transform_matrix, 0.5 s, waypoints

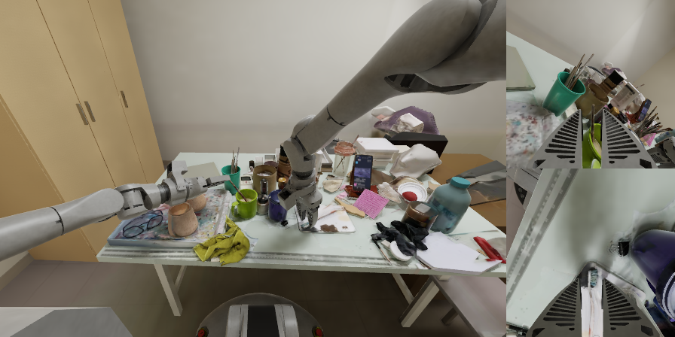R 322 -176 39, 13 -21 -97, 86 52 0, 37. L 429 140 153, 71 -64 -29, -36 -69 63, 33. Base. Camera -237 25 593, 86 0 -50, 0 -100 -1
right matrix: -0.501 0.856 0.126 0.322 0.831 0.516 -0.207 -0.176 -0.243 0.001 -0.970 0.039; gripper: 0.037
left matrix: 0.598 -0.362 0.715 0.429 0.348 -0.686 -0.638 0.140 0.722 0.631 -0.285 0.153; gripper: 0.033
base: 0.000 0.000 0.000

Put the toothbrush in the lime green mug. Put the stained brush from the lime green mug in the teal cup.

right matrix: -0.496 0.859 0.130 0.323 0.833 0.512 -0.210 -0.180 -0.247 0.004 -0.969 0.026; gripper: 0.000
left matrix: 0.594 -0.362 0.719 0.447 0.354 -0.685 -0.637 0.123 0.722 0.633 -0.279 0.146; gripper: 0.000
base: 0.000 0.000 0.001
